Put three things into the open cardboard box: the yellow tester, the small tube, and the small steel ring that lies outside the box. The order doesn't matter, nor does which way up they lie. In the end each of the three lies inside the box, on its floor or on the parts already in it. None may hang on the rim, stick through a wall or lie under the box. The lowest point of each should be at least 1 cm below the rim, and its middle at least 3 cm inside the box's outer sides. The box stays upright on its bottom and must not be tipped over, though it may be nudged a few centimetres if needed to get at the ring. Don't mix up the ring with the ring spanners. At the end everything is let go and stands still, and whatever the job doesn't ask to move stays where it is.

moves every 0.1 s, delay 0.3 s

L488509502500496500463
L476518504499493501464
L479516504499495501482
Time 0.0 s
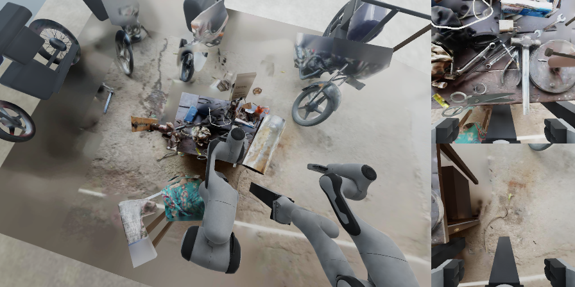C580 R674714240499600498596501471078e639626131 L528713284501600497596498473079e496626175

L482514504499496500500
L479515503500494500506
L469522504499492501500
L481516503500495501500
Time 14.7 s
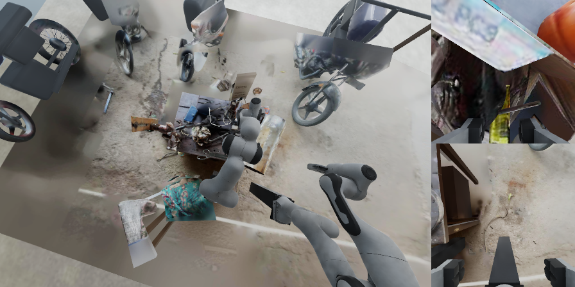C580 R674714240499600498596501471078e639626131 L589774355520597487597482515032e536660270

L479478484507494504540
L478483484507494503540
L473487484506495503531
L471487485505496502509
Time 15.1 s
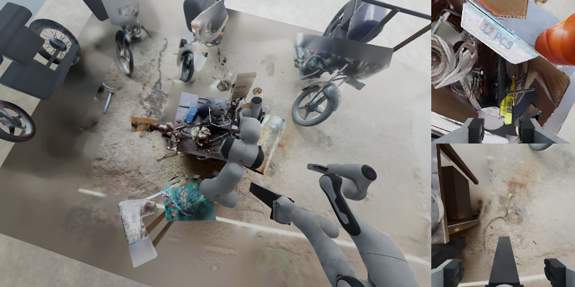C580 R674714240499600498596501471078e639626131 L584761352517598495597484521046e533650263

L471489486503497501500
L472492487502498501500
L472494488
L470494487501499499500
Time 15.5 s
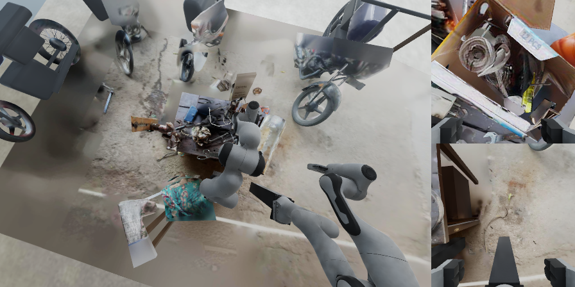C580 R674714240499600498596501471078e639626131 L572756347515599503595485526073e529640255

L468495485501500499500
L467496484501501499500
L481498490
L482499490501501499500
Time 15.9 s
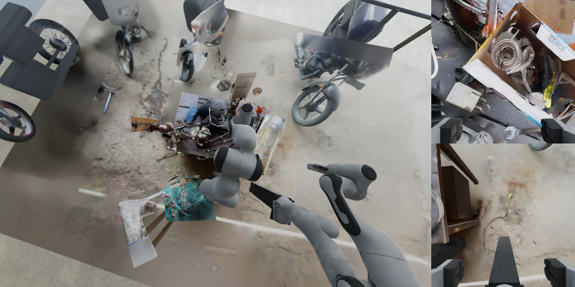C580 R674714240499600498596501471078e639626131 L559754342515599505595484526073e524635250

L477500487501502499500
L475500486
L475499485501502500500
L477501484501503500500
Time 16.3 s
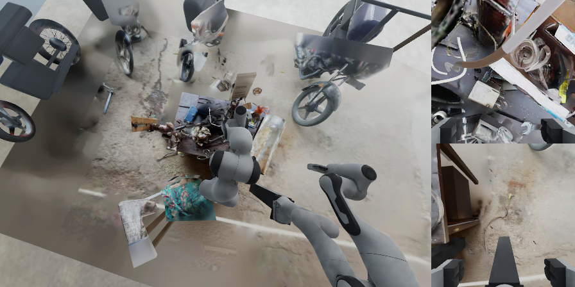C580 R674714240499600498596501471078e639626131 L552754339516599505595483525073e521632247

L479503486
L477503485501502500500
L478503483502504500500
L470506478502503500500
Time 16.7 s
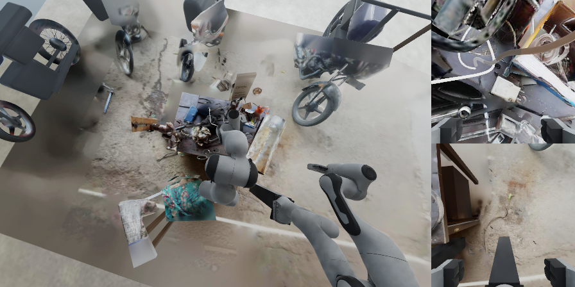C580 R674714240499600498596501471078e639626131 L540755333516598506596483522073e517629243

L480503485
L485502486501502501500
L481503482501504501500
L470505475501504501500
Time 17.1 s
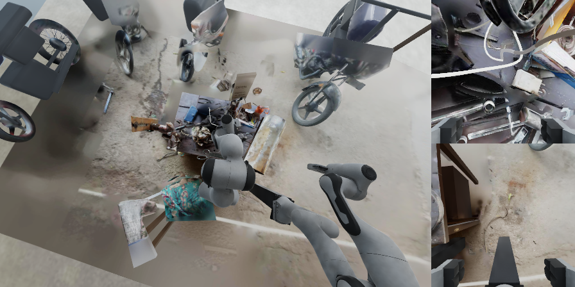C580 R674714240499600498596501471078e639626131 L529757326516598507597483518073e513627240

L478502483
L484501485502502500500
L480503481502503501500
L471504473502503501500
